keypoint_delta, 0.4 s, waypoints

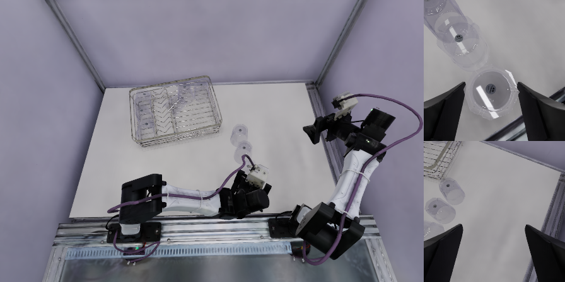R 347 668 463, -43 34 83, 89 0 46, 90. L 132 852 300, 43 53 74, 86 2 -51, 72. Camera 947, -2 86 51, 100 2 0

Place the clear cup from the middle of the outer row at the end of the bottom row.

R500500500500500500500500500 L505514502469494522538497481
